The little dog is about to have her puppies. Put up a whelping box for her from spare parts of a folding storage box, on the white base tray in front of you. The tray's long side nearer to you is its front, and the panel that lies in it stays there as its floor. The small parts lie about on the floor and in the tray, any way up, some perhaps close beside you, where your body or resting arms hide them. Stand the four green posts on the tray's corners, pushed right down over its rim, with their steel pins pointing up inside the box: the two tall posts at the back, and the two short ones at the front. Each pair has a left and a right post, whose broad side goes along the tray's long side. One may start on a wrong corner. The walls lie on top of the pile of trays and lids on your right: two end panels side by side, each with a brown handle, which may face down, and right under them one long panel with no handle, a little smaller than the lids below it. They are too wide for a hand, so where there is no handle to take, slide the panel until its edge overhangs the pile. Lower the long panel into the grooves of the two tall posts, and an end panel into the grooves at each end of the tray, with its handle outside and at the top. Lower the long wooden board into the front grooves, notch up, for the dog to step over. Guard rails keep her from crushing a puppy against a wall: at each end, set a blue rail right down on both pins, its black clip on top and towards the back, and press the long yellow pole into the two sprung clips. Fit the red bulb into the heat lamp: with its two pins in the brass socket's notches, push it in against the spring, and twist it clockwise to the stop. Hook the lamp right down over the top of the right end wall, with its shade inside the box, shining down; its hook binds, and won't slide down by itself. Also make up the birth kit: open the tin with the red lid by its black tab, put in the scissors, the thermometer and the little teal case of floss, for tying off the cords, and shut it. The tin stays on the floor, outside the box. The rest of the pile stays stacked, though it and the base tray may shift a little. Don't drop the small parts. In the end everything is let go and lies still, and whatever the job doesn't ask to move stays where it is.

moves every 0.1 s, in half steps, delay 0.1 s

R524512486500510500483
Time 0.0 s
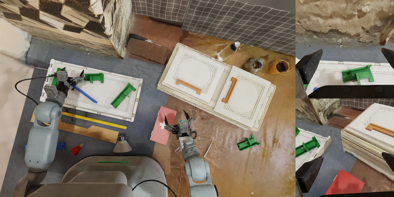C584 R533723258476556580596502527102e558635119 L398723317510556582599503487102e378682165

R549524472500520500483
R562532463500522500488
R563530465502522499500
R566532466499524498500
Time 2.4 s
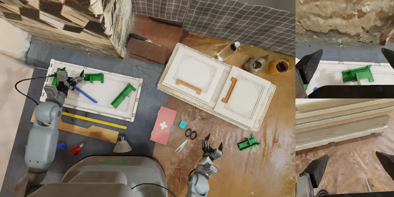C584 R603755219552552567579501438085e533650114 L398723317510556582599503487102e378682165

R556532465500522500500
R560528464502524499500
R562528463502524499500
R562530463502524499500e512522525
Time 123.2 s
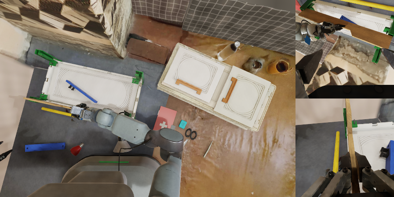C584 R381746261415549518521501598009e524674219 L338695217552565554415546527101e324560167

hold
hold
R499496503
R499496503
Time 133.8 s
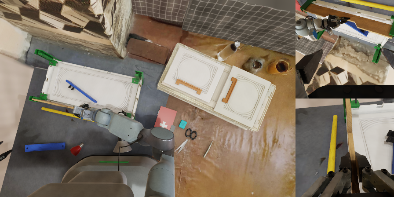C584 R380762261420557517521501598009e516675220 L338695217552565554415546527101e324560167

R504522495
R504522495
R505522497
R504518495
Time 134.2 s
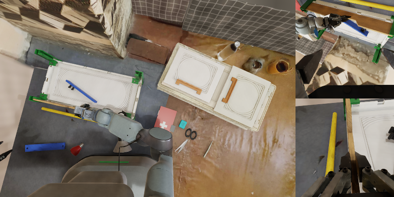C584 R380765261420557517521501598009e514676220 L338695217552565554415546527101e324560167

R504512495
R504508495
R504508495
R504508495
R502506496
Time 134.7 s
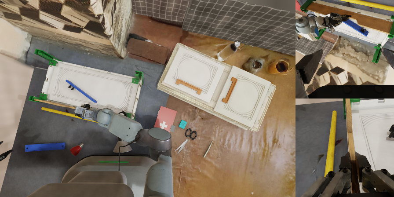C584 R381767261420557517521501598009e513676220 L338695217552565554415546527101e324560167

hold
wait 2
R502500499498498501525
R502500499498498501525
R501500502499500498520
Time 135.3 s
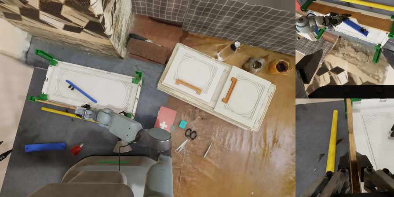C584 R381767260420557516520501598020e513676220 L338695217552565554415546527101e324560167

R502500503499500498505
hold
hold
hold
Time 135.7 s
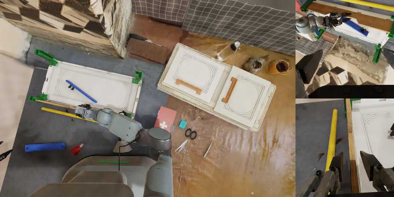C584 R381767260420558516520501598033e514676220 L338695217552565554415546527101e324560167

R524482496
R548466489
R559458492
R553450489
R526464492
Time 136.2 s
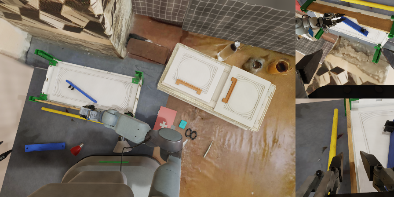C584 R391761258420558515520502598033e524674219 L338695217552565554415546527101e324560167

R506484498
R497496499
hold
hold
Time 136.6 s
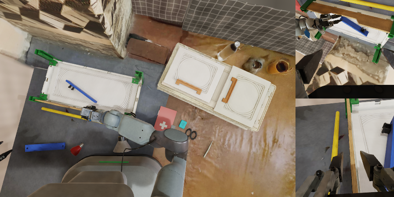C584 R393758257420558515520502598033e530673219 L338695217552565554415546527101e324560167

hold
R517476518498512489519
R531452532494524480519
R527444533495526482513
R523460530495526482500
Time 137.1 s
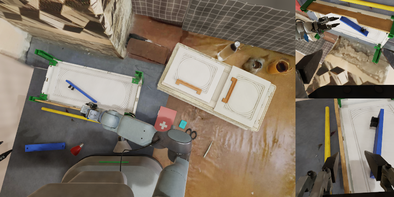C584 R398754263429567523532501595050e532672218 L338695217552565554415546527101e324560167

R529498529492526481500
R524516529493524483500
R516518516495516489500
R511522509497510492500e489494519
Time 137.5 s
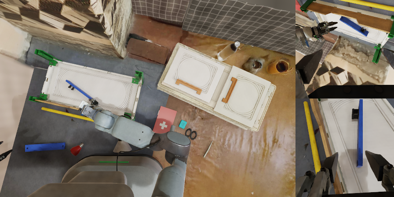C584 R404754269443576531548500588051e530674216 L338695217552565554415546527101e324560167

R514528510497510492500e490490528
R511528512499506491500
R507524507498506494500
R508520504498506494500
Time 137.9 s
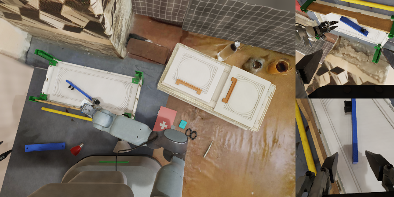C584 R406758271449579533554499584051e528673219 L338695217552565554415546527101e324560167

R507518503498504497500e494488523
R505514504498504497500e495484532
R509514511501502494500
R506516506499504496500
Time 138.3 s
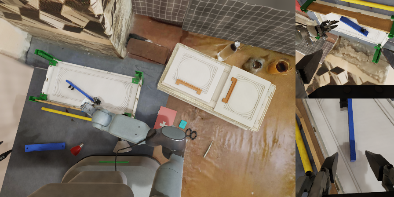C584 R407761273453581534557499582051e526672222 L338695217552565554415546527101e324560167

R503512501
R501508497e497488521
R502504499e500486522
R502502503
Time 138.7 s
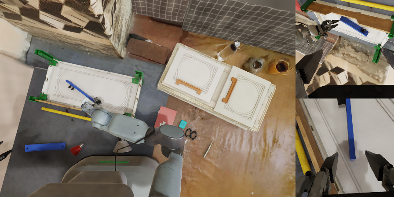C584 R407763273454582534559499581051e525671224 L338695217552565554415546527101e324560167

R504504499
R504504499
hold
hold
